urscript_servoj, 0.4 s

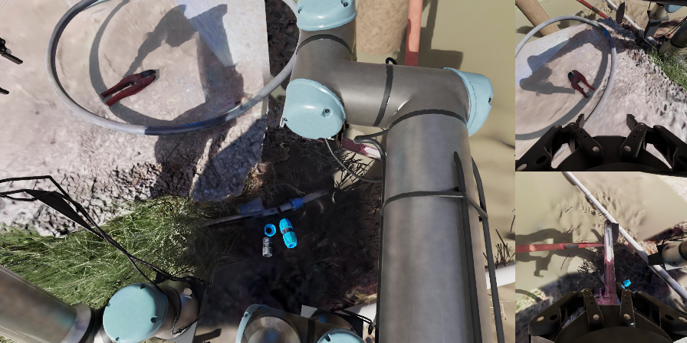R joints 88 -97 101 -96 -103 -81, 448 -165 495, 1 -21 -98, -98 19 -5, 50. L joints 131 -62 49 -72 -110 -48, 471 681 561, 14 -32 -94, -99 -2 -14, 88. Camera 100 -105 1033, 39 18 -90, 20 -97 -11
servoj([1.5276, -1.6956, 1.7661, -1.6682, -1.7892, -1.4220]) # right
rq_move(110) # right
servoj([2.2804, -1.0816, 0.8586, -1.2498, -1.9126, -0.8411]) # left
rq_move(0) # left

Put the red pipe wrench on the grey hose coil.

servoj([1.7848, -1.3612, 1.4035, -1.7212, -1.8179, -1.7719]) # right
rq_move(227) # right
